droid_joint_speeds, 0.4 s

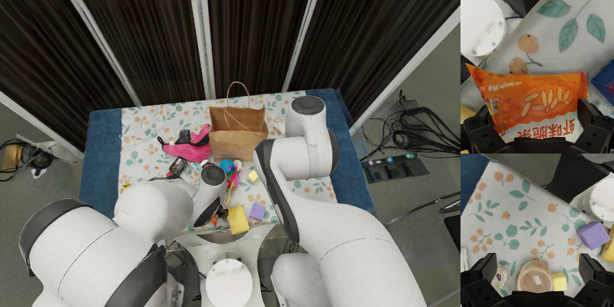R joints -12 -35 14 -157 3 115 102, 308 -257 245, -15 -9 -99, -51 86 0, 85. L joints -52 7 11 -160 0 159 141, 267 34 26, -8 11 -99, 72 70 1, 80. Camera 61 -36 1045, 39 -3 -92, -11 -99 -2

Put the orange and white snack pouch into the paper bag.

[0.00, 0.00, 0.00, 0.00, 0.00, 0.00, 0.00, 0.00, 0.01, -0.03, 0.00, 0.00, 0.03, -0.03, -0.02, 0.28]
